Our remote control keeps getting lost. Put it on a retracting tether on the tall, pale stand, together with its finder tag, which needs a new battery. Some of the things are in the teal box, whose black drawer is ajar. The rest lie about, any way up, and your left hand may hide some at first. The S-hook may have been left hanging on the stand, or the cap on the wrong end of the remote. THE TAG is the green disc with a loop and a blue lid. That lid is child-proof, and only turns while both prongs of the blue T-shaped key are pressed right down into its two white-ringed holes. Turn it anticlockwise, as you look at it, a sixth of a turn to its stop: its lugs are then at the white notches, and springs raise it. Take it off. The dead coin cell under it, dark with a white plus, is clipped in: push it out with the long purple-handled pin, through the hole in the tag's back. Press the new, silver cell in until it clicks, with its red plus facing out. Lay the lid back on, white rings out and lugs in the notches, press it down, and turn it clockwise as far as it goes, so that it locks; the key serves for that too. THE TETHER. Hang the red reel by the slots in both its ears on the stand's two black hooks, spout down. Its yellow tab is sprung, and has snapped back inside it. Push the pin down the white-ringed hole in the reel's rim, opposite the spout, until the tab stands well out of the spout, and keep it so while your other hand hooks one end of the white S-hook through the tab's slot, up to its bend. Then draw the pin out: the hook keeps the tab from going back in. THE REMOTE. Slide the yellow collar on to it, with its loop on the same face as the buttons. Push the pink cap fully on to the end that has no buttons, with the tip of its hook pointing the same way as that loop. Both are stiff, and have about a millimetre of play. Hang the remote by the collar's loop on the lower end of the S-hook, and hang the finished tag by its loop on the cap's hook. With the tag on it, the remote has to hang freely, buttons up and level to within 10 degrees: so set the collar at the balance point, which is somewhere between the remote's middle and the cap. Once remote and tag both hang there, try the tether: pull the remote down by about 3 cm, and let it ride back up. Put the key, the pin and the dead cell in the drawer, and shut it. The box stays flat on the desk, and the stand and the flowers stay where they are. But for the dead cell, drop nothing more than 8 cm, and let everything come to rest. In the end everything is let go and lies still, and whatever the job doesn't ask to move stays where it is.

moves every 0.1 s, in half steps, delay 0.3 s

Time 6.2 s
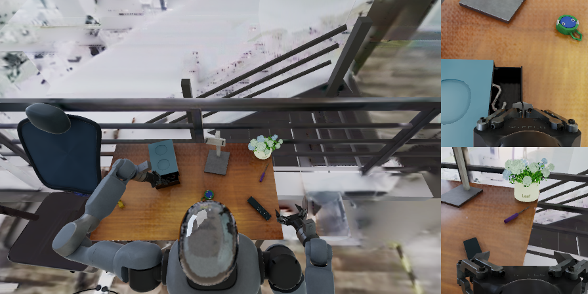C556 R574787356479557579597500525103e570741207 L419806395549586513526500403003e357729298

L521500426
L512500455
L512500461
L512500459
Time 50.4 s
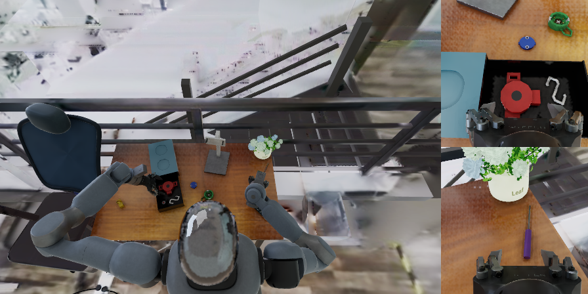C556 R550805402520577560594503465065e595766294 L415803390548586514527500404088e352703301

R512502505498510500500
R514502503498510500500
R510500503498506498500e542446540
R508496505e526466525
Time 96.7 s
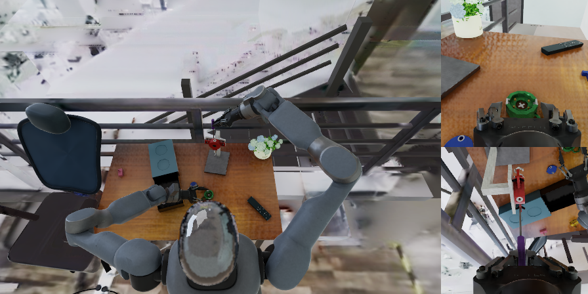C556 R485711426429568518473498404013e587652337 L479812382585550519522500402065e361726313

L500500500500500500460
L500500500500500500460
L500500500500500500460
hold
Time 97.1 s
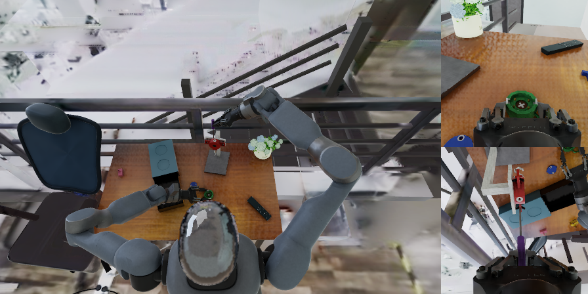C556 R485711426429568518473498404013e587652337 L479812382585550519522500402052e361726313

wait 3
L498470500502502500490
L496440500506504501490
L498432504508504501490
L493440505520510504490
L483444504531516507490
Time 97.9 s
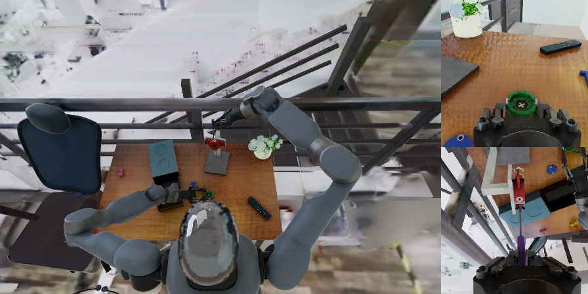C556 R485711426429568518473498404013e587652337 L478812381584550518522500402052e361725312

L477442508535516507490
L479444506533516507490
Re492488495 L479446506533518507490e487486469
Re492488495 L479446506535518507490e487488469
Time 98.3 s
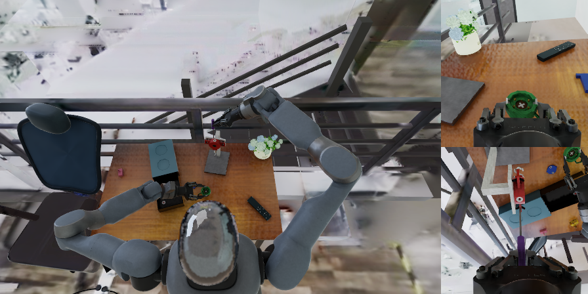C556 R485711426429568518473498404013e587652337 L474799383583551520513517402052e357719308

L477450506535516507490
L478454504533516507490
L477456508536516505490
L477462508535516507490
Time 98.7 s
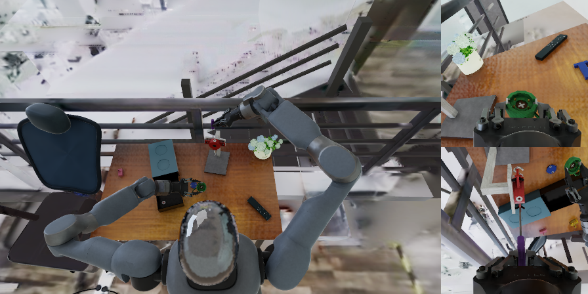C556 R485711426429568518474498404013e586651337 L469789384583551523499541409052e354715302

L477468508533516507490
L479468508535518507490
L475474508535516509490
L475476510533516507490
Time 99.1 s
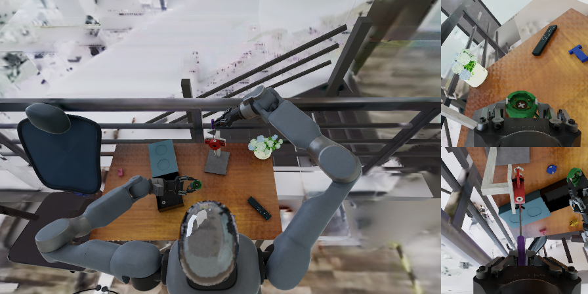C556 R485711426429568518474498404013e586651337 L464783385582551525487560421052e352711297

R493504471496504502490 L481478506530514505490
R484510442494506501490 L481484508525510506490
R477516423494504501490e526484464 L479486506523510506490
R469534447486514503490e510490483 L479486506527514507490
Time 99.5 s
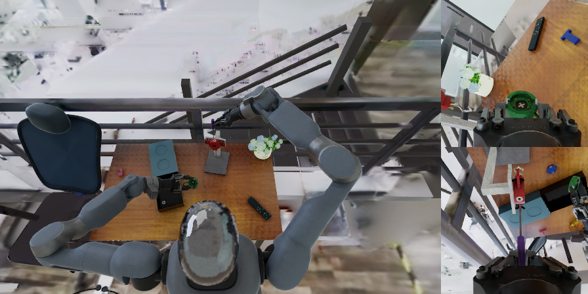C556 R485711425429568519473498404013e586650336 L460777386583549527473577443052e351709293

R468554473478524504490 L475488508531516507490
R469566485474528503490 L473490509533516507490
R467566487473528505490 L471492509533514507490
R465564489475528506490 L471496509533514507490
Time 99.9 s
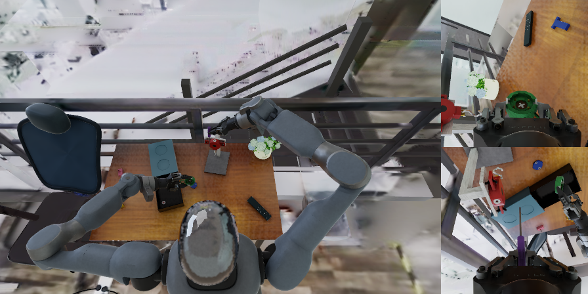C556 R480715416429567521463490408013e589649332 L456775387583548529464585462052e351707291

R467564489474528503490e470496519 L471498507533516509490
R467564489474528503490e466492521 L471500507533516509490
R471564493476528504490 L471500509533514507490
R471564493475528506490 L471504509531514509490
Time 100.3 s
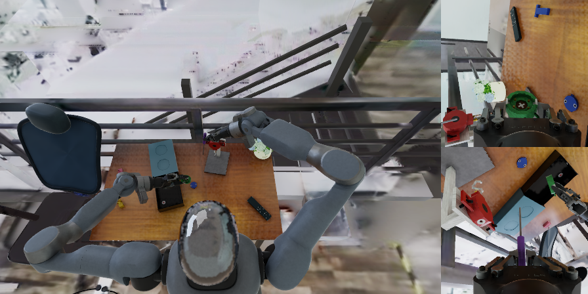C556 R473726415430568524445471422013e587652336 L451774388584545531456589490052e350707289

R469568489474528503490 L471506509531514509490
R469564491474528503490 L471506511533514507490
R469564491475528506490 L469512509533516509490
R469564491475528506490 L469518509533516509490
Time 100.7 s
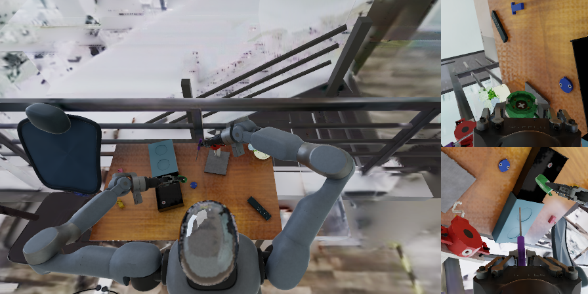C556 R467738415433569527432456442013e581652341 L446774389585543531450585517052e350706288

R467564489473528505490 L471520509533514507490
R467560491473528505490e479540534 L471528507531514509490
R469560493473530505490e483548534 L471532507533516509490
R466560495475530506490 L471534509533516507490e505526511
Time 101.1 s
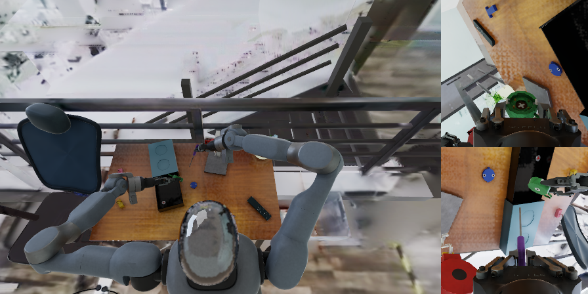C556 R461750414436571528424444468013e575656347 L440776390586540532449574544052e350707289

R467558493475528506490 L469536509531514509490e505528509
R480538494486516503490 L479522508518506506490
R484532496490512503490 L483516508516506504490
R480532496488514503490e494538518 L485516507520508504490
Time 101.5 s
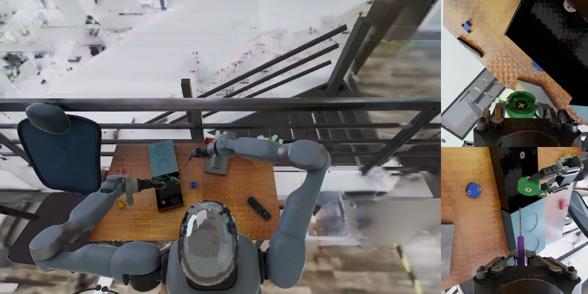C556 R455760414439573529422438493013e571663352 L436782391587538531451559564052e351710291

R479536490486514503490e492544519 L483518506518506504490
R483526492488512503490 L485516505512506503490
R487520493494506501490 L489514505512506503490
R487514491 L489512505512506503490
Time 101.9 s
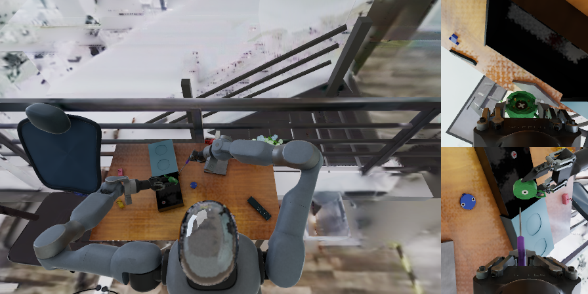C556 R450768413440575529424436511013e568669356 L432787392588537531454545576052e352713292

R489512489 L490512501510504503490
R489510489e501520506 L490510503508502503490
R489510489e503524506 L492510503508504503490
R491512489 L494508503508504503490
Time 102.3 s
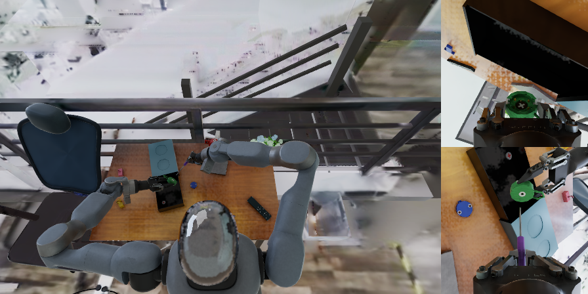C556 R448771412441576529425436516013e566672358 L430789392588536530456538582052e352715294

R493510491 L492510503508504503490
R493508491 L494506501506502501490
R495506491 L498504502
R497504494
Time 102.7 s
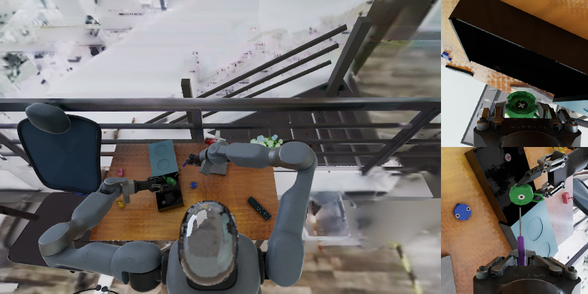C556 R447773411441575529425435516013e566675359 L428791392588536530458531585052e353716295

R498502496
R498502496
R498502496
R498502496
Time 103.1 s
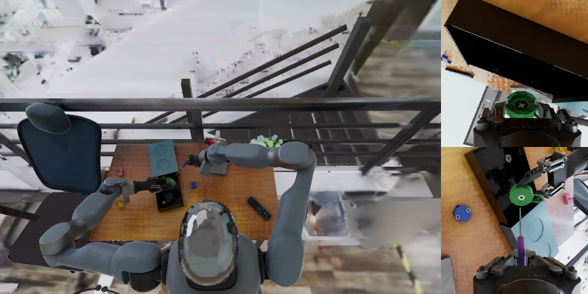C556 R446773411441576528425436516013e566676359 L428792392588536530459530586052e353717295

R498502496
R498502496
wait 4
R495500493
R491500489500502498490
R491500487
R493498487
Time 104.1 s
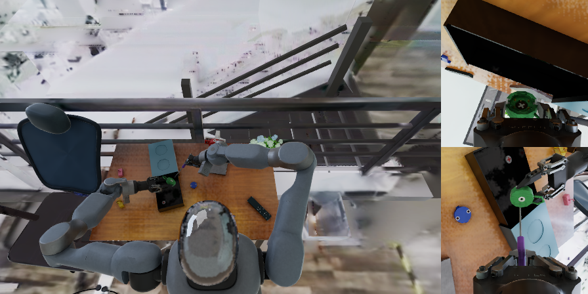C556 R446774410441576528425435516013e566676359 L428792393588536530459530586052e353717295

R495496491502500498490e504510502
R493496491e502512502
R495500491
R498504496
